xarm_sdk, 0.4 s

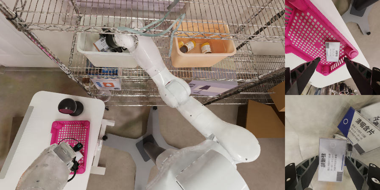R 723 -21 270, 63 32 -71, -67 -23 -70, 62. L 283 431 106, -3 27 -96, -97 -22 -3, 74. Camera 225 91 876, 21 -22 -95, -52 -85 8
right.set_servo_cartesian([722.8, -20.5, 269.7, -135.1, 4.2, -67.2])
right.set_gripper_position(602)
left.set_servo_cartesian([283.0, 431.0, 106.3, -178.0, 15.7, -76.6])
left.set_gripper_position(715)

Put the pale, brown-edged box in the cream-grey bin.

right.set_servo_cartesian([724.2, -18.1, 268.1, -135.2, 4.6, -67.3])
right.set_gripper_position(800)
left.set_servo_cartesian([283.0, 430.8, 106.3, -178.0, 15.7, -76.6])
left.set_gripper_position(712)
